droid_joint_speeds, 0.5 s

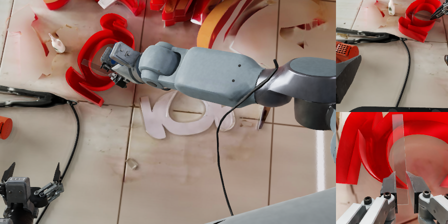R joints -19 84 -54 51 52 -29 1, 528 125 54, 33 41 -85, 78 -63 0, 15. L joints 117 -62 -50 -115 -23 9 19, 300 335 230, 78 -22 -58, -27 -96 -1, 101. Camera 126 68 1202, 21 -6 -98, -26 -96 0

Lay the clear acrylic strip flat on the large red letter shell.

[0.00, 0.00, 0.00, 0.00, 0.00, 0.00, 0.00, 1.00, 0.00, 0.00, 0.00, 0.00, 0.00, 0.00, 0.00, 0.00]
